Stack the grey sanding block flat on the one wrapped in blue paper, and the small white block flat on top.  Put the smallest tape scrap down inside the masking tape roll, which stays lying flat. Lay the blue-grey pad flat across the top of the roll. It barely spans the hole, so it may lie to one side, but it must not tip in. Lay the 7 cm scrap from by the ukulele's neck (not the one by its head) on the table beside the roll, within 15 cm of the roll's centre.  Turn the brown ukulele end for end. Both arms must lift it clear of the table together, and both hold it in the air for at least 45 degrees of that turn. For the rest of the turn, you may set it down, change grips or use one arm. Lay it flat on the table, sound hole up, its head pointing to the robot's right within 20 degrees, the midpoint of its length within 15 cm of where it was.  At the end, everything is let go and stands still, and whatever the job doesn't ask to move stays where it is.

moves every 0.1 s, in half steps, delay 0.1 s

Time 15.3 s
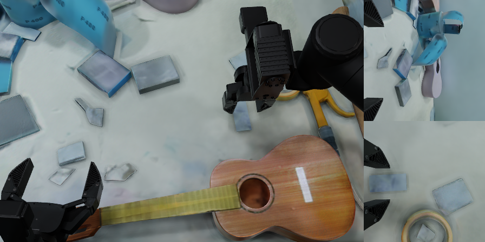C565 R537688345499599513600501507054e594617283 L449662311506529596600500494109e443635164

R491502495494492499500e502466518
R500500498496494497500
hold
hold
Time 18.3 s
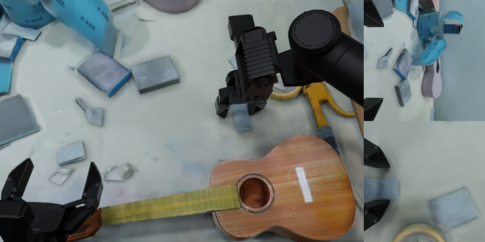C565 R535697347498600509599501511056e589612288 L449662311506529596600500494109e443635164

hold
R500496500
R500492500
R500492500500500500460
R500496502502500500460
R500498502502500500460
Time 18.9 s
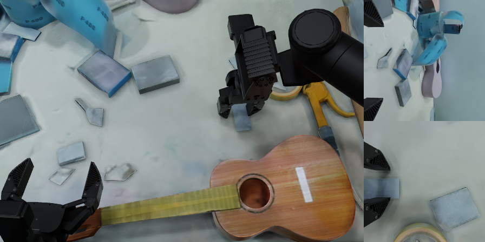C565 R535696346498600509599501511040e589612288 L449662311506529596600500494109e443635164

R500500500500500500467
R500500500500500502467
R502500500500500502467
R506484503
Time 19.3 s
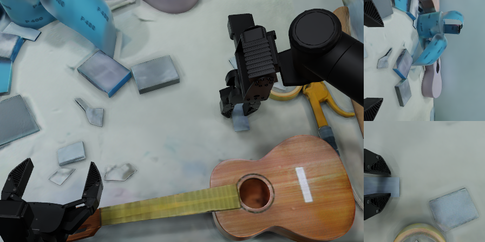C565 R535696347498600509599501511033e589611288 L449662311506529596600500494109e443635164

R505468505
R514452516502488500490
R525446526502480500490
R537454537502474500490
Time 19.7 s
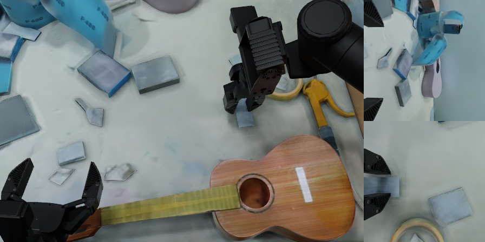C565 R536690348497600508599501517033e590608289 L449662311506529596600500494109e443635164

R541466540502470498490
R539474538500468498490
R535476537500468500490
R523482525500482500490
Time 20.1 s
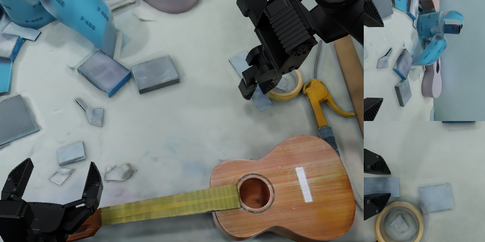C565 R544685354495600508592501539033e587599293 L449662311506529596600500494109e443635164

R519486523500484498490
R522494519500478500490e495456509
R523490521502480498490e501454508
R528492518503488494490
